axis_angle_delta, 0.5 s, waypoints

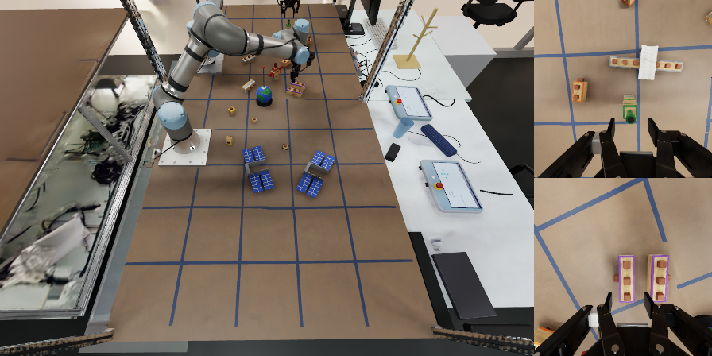R 606 108 63, -1 0 -100, -39 -92 0, 55. L 591 635 165, 0 1 -100, -100 3 0, 55. Camera 434 -1131 991, -1 49 -87, 100 -1 -1

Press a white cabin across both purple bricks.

right position: 0.0 0.1 0.3; rotation: 0.47 -0.86 0.21 0.2; gripper: 5.5
left position: -0.1 -0.6 0.1; rotation: 0.04 -0.08 1.00 1.4; gripper: 5.5
